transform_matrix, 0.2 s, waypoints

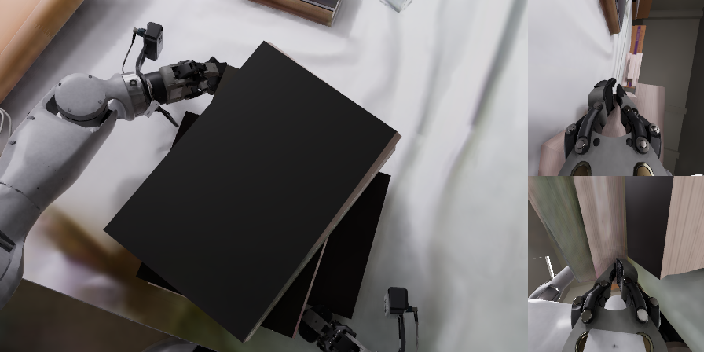R 253 -61 81, 36 91 -22, -8 -20 -98, 0. L 603 215 81, 67 -70 -24, 17 -17 97, 0. Camera 247 10 877, 24 8 -97, 33 -94 0
right matrix: 0.928 -0.085 0.362 0.253 -0.372 -0.203 0.906 -0.061 -0.003 -0.976 -0.220 0.081; gripper: 0.000
left matrix: 0.723 0.166 0.671 0.603 0.691 -0.170 -0.702 0.215 -0.002 0.971 -0.237 0.081; gripper: 0.000

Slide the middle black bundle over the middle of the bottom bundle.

right matrix: 0.929 -0.080 0.360 0.245 -0.369 -0.191 0.910 -0.045 -0.004 -0.978 -0.207 0.095
left matrix: 0.726 0.166 0.667 0.607 0.688 -0.170 -0.706 0.198 -0.004 0.971 -0.237 0.091
